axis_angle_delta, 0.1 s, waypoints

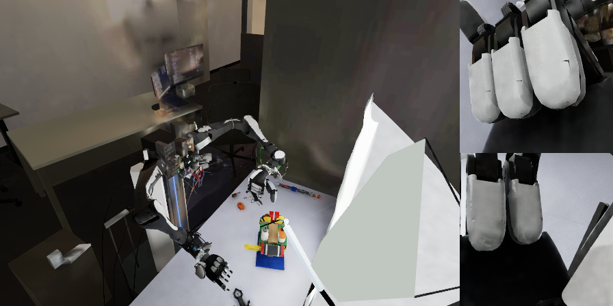R 428 -345 190, 45 -86 26, -82 -27 50, 70, tips 29 121 78, 33 25 84, 22 77 10, 38 76 -3, 52 74 -17. L 441 62 260, 50 -38 -78, -61 -79 0, 45, tips 32 -104 76, 33 -33 78, 21 -71 12, 35 -70 -1, 51 -70 -13. Camera 782 -809 1092, -45 72 -53, 85 53 0

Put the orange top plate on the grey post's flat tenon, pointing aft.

right position: 0.0 -0.1 0.0; rotation: -0.14 -0.92 -0.37 0.3; gripper: 6.9; thumb: 0.0 0.0 0.0; index: 0.0 0.0 0.0; middle: 0.0 0.0 0.0
left position: -4.3 3.2 -3.4; rotation: 0.57 0.80 0.18 2.8; gripper: 5.1; ring: 0.0 0.0 0.0
